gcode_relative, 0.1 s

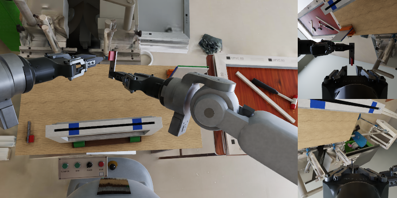R 376 15 486, 42 72 -55, -35 68 64, 3. L 387 56 549, 49 -68 -54, 42 73 -54, 24. Camera 142 9 1068, 27 -15 -95, 0 -99 16

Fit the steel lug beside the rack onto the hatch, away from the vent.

T1 G91 G1 X0.0 Y0.0 Z0.0 A0.0 B0.0 C0.0 S0.0
T2 G91 G1 X4.2 Y-4.3 Z-4.2 A0.0 B0.0 C0.0 S24.1
